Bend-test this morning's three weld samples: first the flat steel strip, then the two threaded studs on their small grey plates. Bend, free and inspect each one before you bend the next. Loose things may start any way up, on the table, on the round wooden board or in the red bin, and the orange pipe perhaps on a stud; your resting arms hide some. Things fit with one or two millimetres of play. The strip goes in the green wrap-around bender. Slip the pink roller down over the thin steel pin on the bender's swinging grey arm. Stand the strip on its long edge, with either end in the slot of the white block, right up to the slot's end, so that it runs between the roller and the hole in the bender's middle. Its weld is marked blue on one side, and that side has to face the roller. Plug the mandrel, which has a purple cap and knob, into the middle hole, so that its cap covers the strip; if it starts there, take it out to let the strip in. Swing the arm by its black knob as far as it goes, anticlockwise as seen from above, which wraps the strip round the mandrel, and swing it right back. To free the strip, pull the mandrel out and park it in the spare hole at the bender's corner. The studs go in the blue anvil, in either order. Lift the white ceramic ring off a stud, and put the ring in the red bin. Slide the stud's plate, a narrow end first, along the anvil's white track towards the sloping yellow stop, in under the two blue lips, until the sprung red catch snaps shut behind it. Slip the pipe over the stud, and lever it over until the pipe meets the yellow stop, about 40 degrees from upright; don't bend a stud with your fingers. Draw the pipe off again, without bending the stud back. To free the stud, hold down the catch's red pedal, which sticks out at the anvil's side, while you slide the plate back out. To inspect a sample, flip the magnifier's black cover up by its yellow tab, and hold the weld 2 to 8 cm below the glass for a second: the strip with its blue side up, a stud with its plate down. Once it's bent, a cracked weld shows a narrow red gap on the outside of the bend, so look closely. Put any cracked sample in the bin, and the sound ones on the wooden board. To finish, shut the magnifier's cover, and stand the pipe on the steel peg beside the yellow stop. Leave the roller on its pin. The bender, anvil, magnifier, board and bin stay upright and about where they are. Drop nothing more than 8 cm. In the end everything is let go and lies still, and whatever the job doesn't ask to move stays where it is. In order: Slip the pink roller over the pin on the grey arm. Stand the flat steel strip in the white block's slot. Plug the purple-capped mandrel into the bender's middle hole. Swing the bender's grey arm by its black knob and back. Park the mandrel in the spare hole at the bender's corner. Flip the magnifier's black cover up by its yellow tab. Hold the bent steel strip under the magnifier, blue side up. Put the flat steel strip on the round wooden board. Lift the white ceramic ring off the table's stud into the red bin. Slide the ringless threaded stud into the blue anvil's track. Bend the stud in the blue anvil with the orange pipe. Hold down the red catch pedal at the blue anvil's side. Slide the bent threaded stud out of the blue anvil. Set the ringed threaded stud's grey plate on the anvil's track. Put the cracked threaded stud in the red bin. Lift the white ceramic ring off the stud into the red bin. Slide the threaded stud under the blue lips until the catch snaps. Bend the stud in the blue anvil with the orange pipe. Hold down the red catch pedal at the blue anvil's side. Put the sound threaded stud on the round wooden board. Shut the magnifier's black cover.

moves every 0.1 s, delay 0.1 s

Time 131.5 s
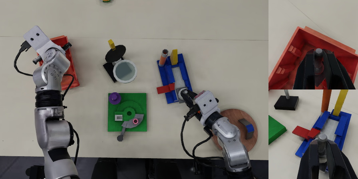C578 R537695290444542572579502561011e572677212 L433696327463573557575488565011e453654256

R497502505 L501514498
R498501503 L502513498
R498501501 L501513498
R498501501 L502510500
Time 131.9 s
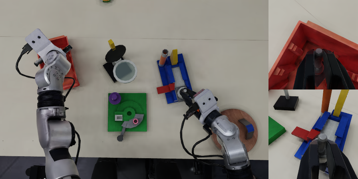C578 R537695291444542571579502561011e572678213 L433699327463573557575488565011e454655256

R498501501 L501509498
R498501500 L502504499
L503502500
L503502500
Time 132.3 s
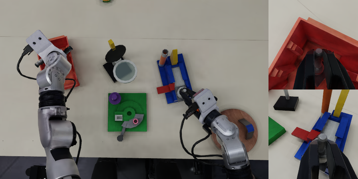C578 R537695291444542571579502561011e572678213 L433701327463574557575488565011e454655256

L502503499
L502503499
L501503499
L501503499
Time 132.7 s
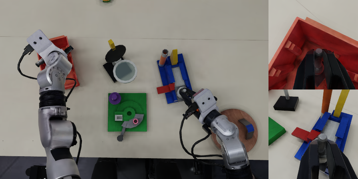C578 R537695291444542571579502561011e572678213 L433701326463574556575489565011e455655256

hold
hold
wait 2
R500501500500500500514 L500500500500500499514
R500501500500500500514 L500500500500500499514
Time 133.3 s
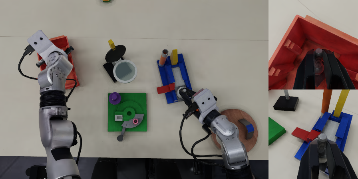C578 R536695291444542571579502561012e572678213 L434702326463574556576489564013e455655256

R501500500500500500511 L499500500500500500511
L500499500
hold
hold
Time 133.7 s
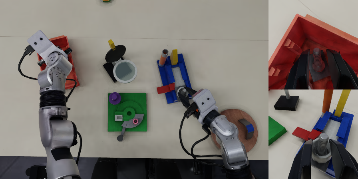C578 R536696291444542571579502561023e572678213 L434701327463574557576488564023e455655256

hold
R506493495 L500487496
R510486488 L500473493
R512479484 L504462494
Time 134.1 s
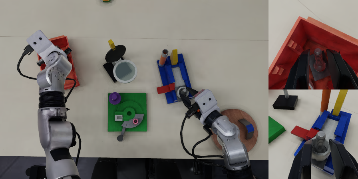C578 R539694289445543571580502561023e573677212 L432698325461574555575491565023e453655255

R511477483 L507459495
R518479487501503501500 L506460494
R526482489501507501500 L504461492
R524487494500507501500 L508472486504508500500
